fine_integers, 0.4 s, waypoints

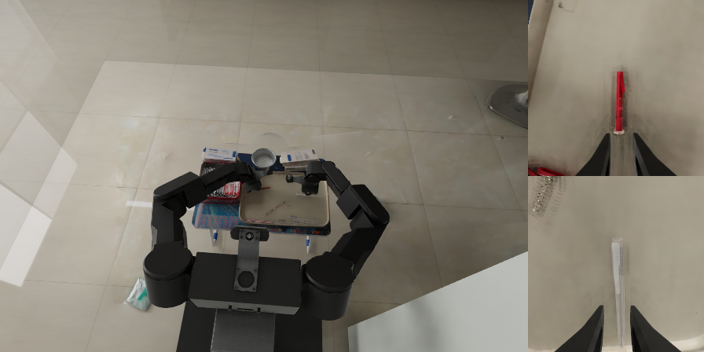R 492 -209 44, 0 0 -100, 100 -7 0, 21. L 508 15 29, 13 -36 -92, -95 -32 -1, 17. Camera -180 -43 1248, 52 2 -85, 7 -100 1
49203,-20923,4368,-22988,-21368,-62,2064,50752,1500,2939,23347,-16886,4785,1735

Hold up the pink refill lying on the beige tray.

46558,-20875,4905,-24822,-16282,-4357,2218,42020,-3891,4018,26598,-12763,4774,1823
